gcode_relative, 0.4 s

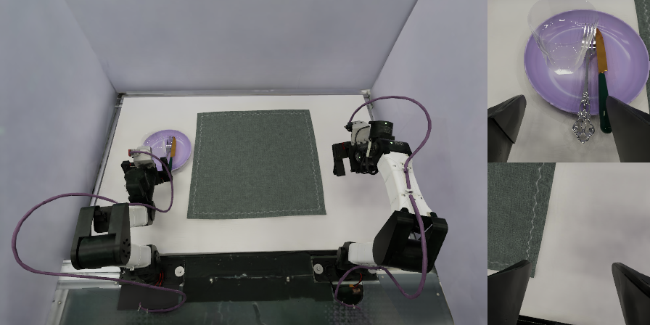R 301 -343 141, 47 10 -87, 20 -98 -1, 91. L 350 338 73, 96 9 -28, 10 -99 2, 92. Camera -156 27 953, 51 -2 -86, -2 -100 1

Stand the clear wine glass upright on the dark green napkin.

T1 G91 G1 X0.3 Y0.2 Z0.6 A0.0 B-0.1 C0.0 S91.3
T2 G91 G1 X24.8 Y3.9 Z-11.9 A-0.1 B1.6 C0.1 S91.6
